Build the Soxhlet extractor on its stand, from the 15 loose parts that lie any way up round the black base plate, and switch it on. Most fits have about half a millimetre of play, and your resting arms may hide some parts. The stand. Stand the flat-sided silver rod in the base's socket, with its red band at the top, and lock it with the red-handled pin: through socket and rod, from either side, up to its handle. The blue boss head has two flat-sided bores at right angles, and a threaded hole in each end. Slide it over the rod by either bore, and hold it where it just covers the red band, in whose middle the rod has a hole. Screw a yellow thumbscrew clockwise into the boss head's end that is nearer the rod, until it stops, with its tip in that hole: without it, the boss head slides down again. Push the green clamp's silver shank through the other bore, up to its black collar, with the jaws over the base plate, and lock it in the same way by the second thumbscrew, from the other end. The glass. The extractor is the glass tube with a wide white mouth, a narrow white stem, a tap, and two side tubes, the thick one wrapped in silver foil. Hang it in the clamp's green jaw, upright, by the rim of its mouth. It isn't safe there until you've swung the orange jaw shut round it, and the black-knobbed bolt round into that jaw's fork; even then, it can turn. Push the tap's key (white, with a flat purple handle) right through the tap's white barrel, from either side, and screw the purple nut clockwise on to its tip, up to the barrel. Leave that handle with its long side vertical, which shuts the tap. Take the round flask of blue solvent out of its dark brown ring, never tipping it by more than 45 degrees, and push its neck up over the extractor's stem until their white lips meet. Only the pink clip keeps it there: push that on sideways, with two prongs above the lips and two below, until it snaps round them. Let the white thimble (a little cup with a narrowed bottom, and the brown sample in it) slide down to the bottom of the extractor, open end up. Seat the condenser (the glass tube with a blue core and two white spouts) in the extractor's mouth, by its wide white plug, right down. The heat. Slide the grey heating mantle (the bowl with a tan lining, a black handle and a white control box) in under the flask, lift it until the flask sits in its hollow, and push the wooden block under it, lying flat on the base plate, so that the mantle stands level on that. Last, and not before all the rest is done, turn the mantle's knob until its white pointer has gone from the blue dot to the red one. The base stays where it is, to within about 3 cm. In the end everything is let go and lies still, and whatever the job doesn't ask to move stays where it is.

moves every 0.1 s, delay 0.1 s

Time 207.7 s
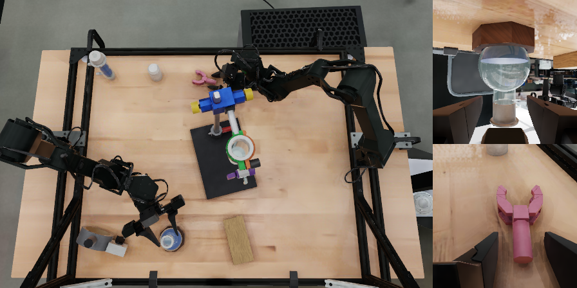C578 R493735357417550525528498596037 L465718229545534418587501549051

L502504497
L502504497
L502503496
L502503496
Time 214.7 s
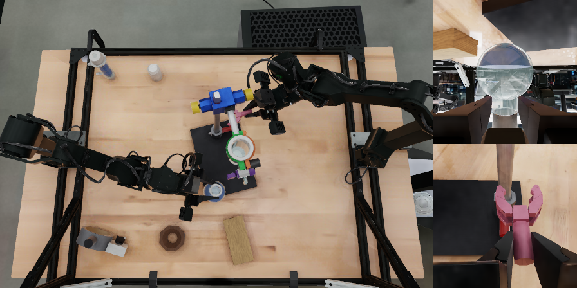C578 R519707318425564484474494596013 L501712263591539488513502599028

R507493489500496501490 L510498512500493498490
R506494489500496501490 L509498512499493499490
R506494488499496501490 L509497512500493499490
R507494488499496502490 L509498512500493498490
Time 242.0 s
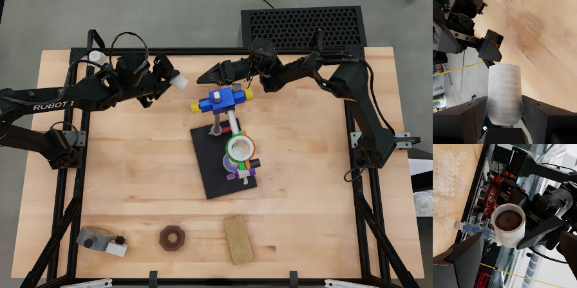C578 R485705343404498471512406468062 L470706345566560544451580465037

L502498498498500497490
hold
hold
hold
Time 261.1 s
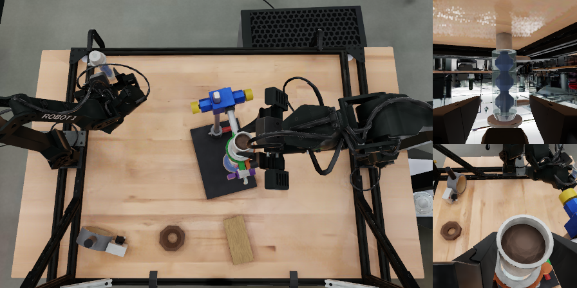C578 R510644283423563506504495600038 L411716354468534588406500466057

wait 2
L498502504
L498505507
L497507507
L498506506
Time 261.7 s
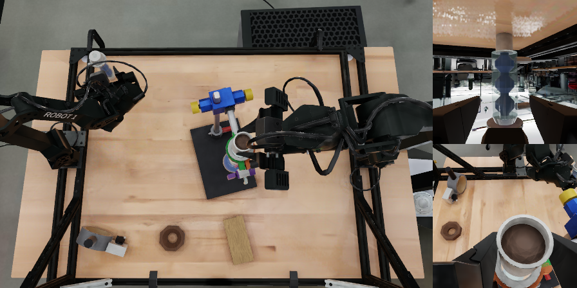C578 R510644283423563506504495600038 L411717356468533589406500466057

L497505504
L497504504
L499504504
L498504504
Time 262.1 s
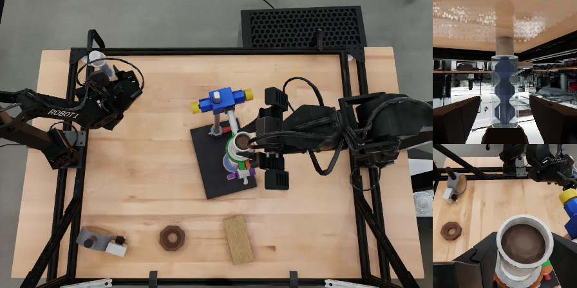C578 R510644283423563506504495600038 L410719358467533588406501465057

L498504504
L498504504
L498504503
L498504503
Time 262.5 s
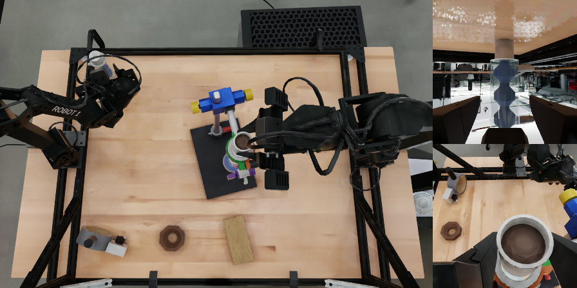C578 R510644283423563506504495600038 L409720360468533588406500465057

L499503503
L498503503
L498504502
L498504503
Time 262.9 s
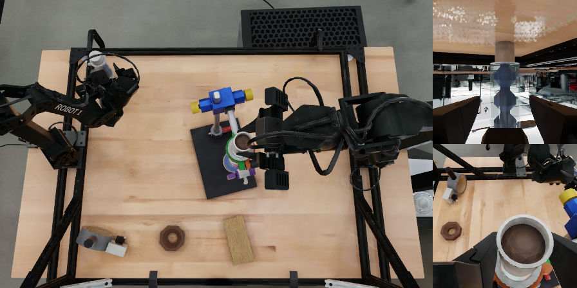C578 R510644283423563506504495600038 L409721361468534588406501465057

L499504504
L498504503
L498503502
L499502501
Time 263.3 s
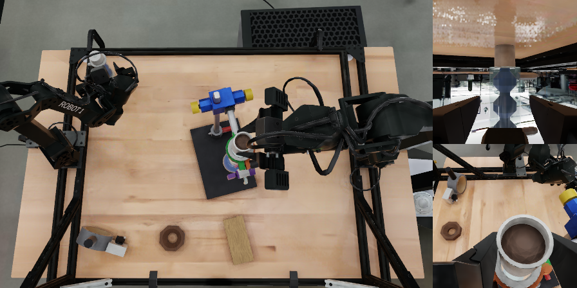C578 R510644283423563506504495600038 L408722363468534588406501465057

hold
hold
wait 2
R500504500
R501507500
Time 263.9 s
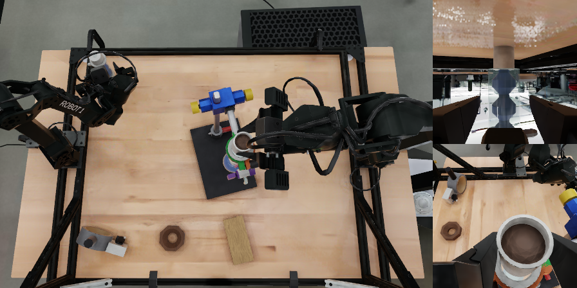C578 R510644283423563506504495600038 L408723363468534588406500465057

R500511500
R500513500
R500514500
R499512501
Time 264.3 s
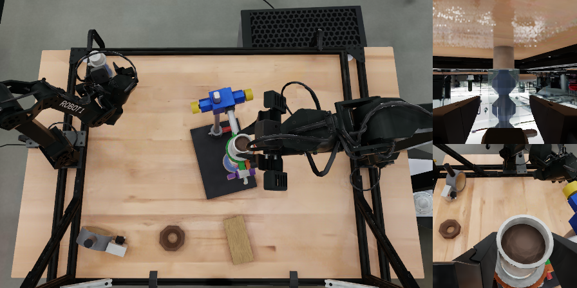C578 R510649283423563506504495600038 L408723363468534588406500465057

R500507501
R500506500
R500506500
R499507500
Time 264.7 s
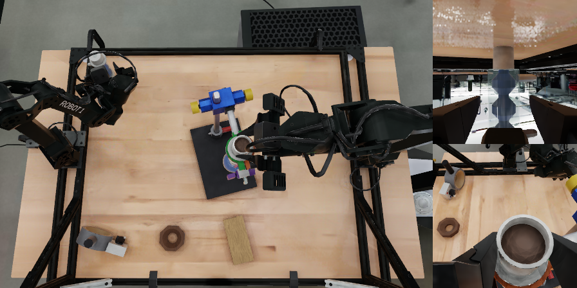C578 R510652283423563506504495600038 L408723363468534588406500465057

R499506501
R500504500
R500504500
R500505500
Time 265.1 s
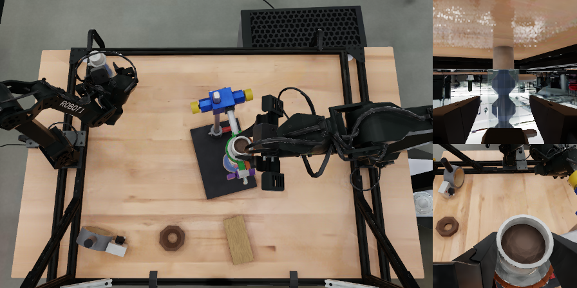C578 R510654283423563506504495600038 L408723363468534588406500465057

R500504501
hold
hold
hold
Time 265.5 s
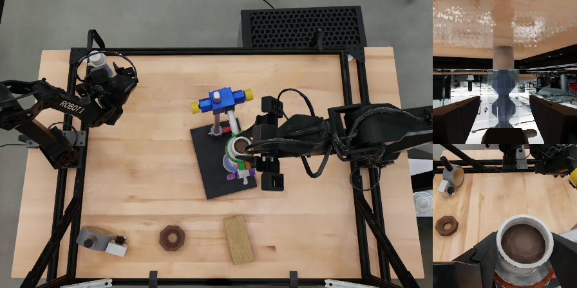C578 R510655283423563506504495600038 L408723363468534588406500465057

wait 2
R500500500499500500522 L500500500500499499460
R500500500499500500522 L500500500500499499460
R500500500500500500519 L501499500500500500460
L501500500500500500465
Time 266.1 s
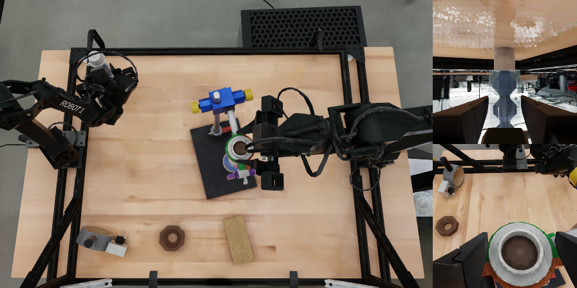C578 R510655283423563506504495600058 L408723362467534588406500465036

L500499500500500500465
L500500500500500500465
hold
hold
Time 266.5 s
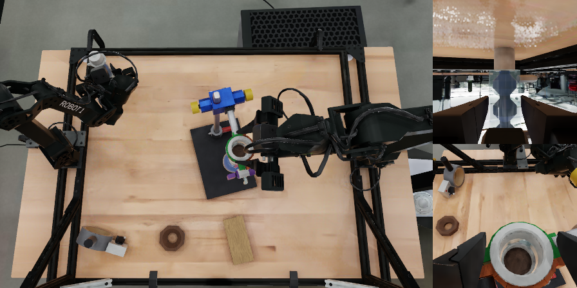C578 R510655283423563506503495600058 L408723362467534588406500465036

hold
R504496500
R508493499
R511491499 L501494500
R512492499 L502488499501501499490
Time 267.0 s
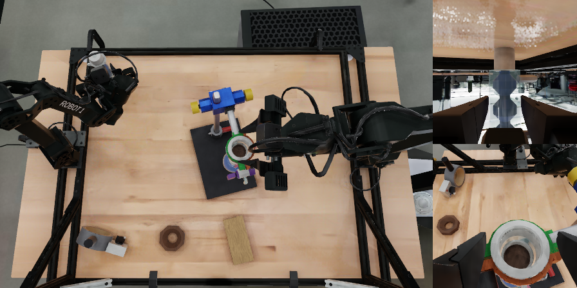C578 R512653283423563506503495600058 L408723362467534588406500465036

R512490499 L502485499
R510491499 L501487498
R510492500 L505488497500502499490
R511492499 L507488496501503497490
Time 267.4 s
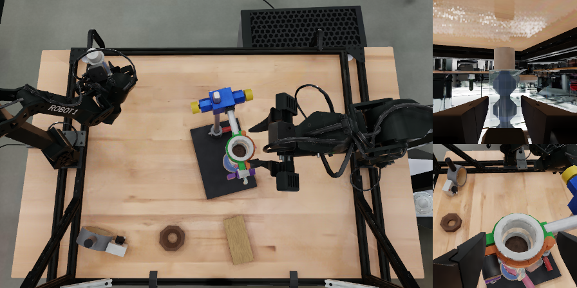C578 R517649283423563506503495600058 L409717362469534589406501467036

R512490499 L508488495501503496490
R511491500 L508489495501503497490
R511492499 L509490495502503496490
R511492499 L509490495502503495490
